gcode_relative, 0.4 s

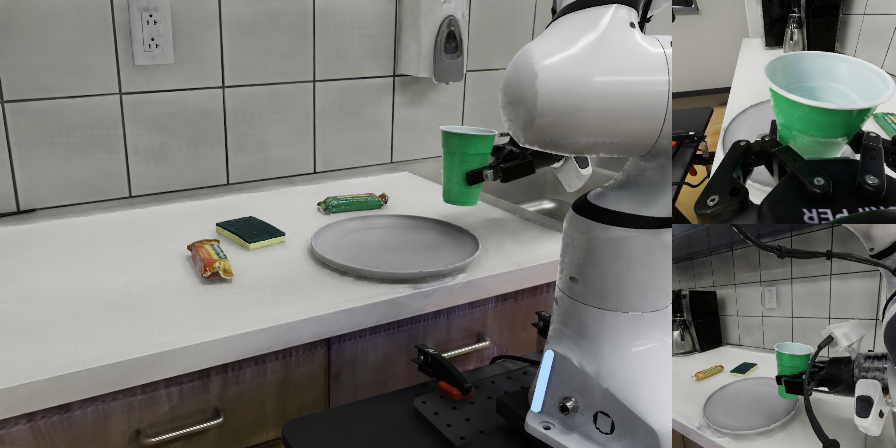R 439 -128 113, 14 96 -23, 99 -15 0, 73. Camera -455 546 402, 84 -43 -32, -45 -89 0

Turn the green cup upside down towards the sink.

G91 G1 X0.6 Y0.5 Z0.3 A-9.8 B-36.7 C12.7 S72.8
